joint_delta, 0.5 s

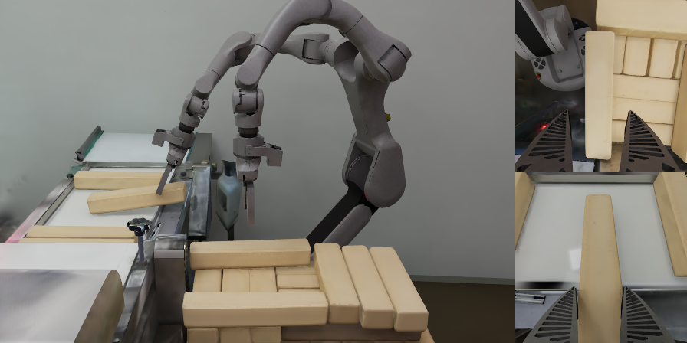R joints 27 -48 -125 -92 148 -10 -51, 626 -286 99, 38 -15 -91, -35 -94 1, 77. L joints -66 -16 -170 -98 12 -34 26, 465 234 186, 0 0 -100, 26 97 0, 98. Camera 977 1682 876, -33 -88 -34, -94 35 0

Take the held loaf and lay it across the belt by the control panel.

R500567477637525441563495 L500500500500500500500501
